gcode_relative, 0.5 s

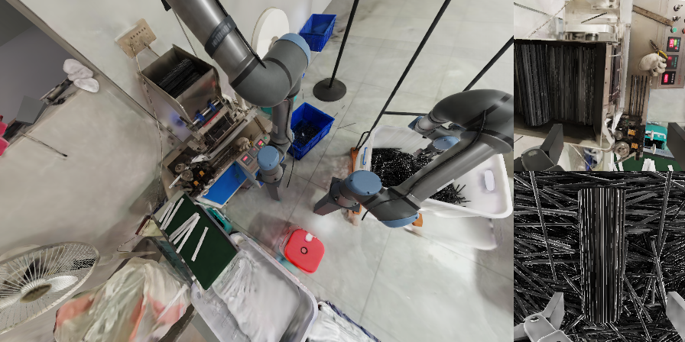R 483 -703 485, -15 -6 -99, 37 -93 0, 88. L 211 562 1376, 9 26 -96, -28 -92 -27, 88. Camera -305 32 1575, 30 29 -91, 36 -92 -18

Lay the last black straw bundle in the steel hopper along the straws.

T1 G91 G1 X-45.6 Y-8.3 Z-95.1 A0.3 B-1.0 C-0.5 S87.4
T2 G91 G1 X0.0 Y0.0 Z0.0 A0.0 B0.0 C0.0 S87.3
